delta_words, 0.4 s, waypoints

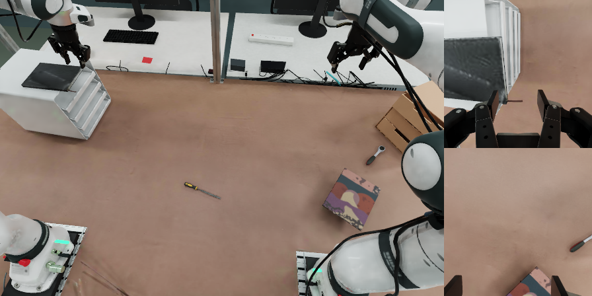R 406 528 636, 6 100 -2, 99 -6 10, 88. L -577 612 784, -23 97 -4, 96 22 -19, 55. Camera 989, 0 84 54, 100 0 0

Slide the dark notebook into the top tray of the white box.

L right 12 down 23 away 8 tipaway 4 ccw 2 tipleft 33
